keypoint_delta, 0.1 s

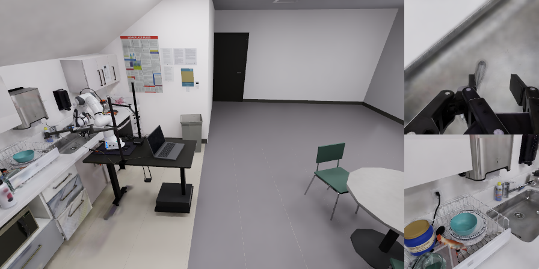R -1554 1229 2347, 4 100 3, -67 5 -74, 47. Camera 1231, 0 45 89, 100 0 0

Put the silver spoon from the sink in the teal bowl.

R463562566493504484491498507
